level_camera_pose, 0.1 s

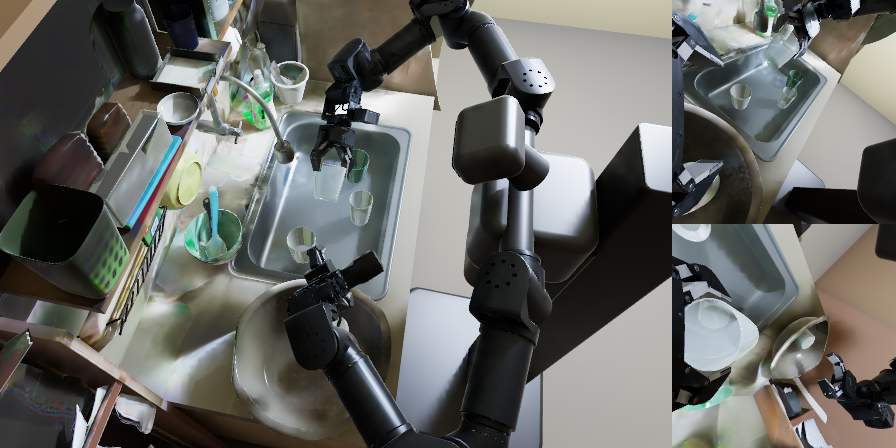R -13 1019 772, -17 54 -82, -76 -60 -24, 81. L -2 990 480, 16 76 63, 50 49 -71, 107. Camera 1336, 0 85 52, 100 0 0
R497755443483554418424440476081 L499747370516576563550549429107

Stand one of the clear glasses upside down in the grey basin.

R498748436482543412425435483064 L499743375519563575554558438106
